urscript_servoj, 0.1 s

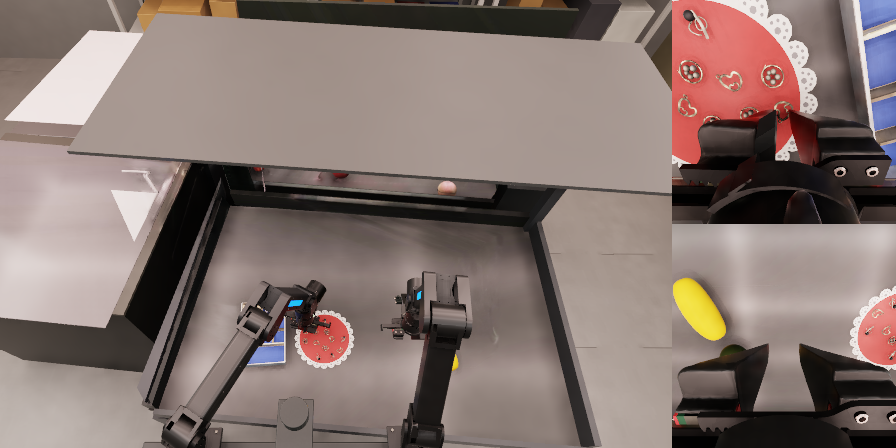R joints -8 125 54 -19 -1 -7, 298 -290 194, -2 0 -100, 1 100 0, 29. L joints -30 176 116 -30 -1 -14, 388 21 14, -1 0 -100, 26 96 0, 13. Camera -93 -47 1344, 57 -2 -82, -1 -100 2
servoj([-0.1382, 2.1858, 0.9431, -0.3366, -0.0144, -0.1159]) # right
rq_move(166) # right
servoj([-0.5277, 3.0720, 2.0273, -0.5175, -0.0210, -0.2478]) # left
rq_move(216) # left

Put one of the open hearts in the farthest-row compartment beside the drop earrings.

rq_move(162) # right
servoj([-0.5279, 3.0376, 1.9905, -0.5170, -0.0199, -0.2473]) # left
rq_move(223) # left
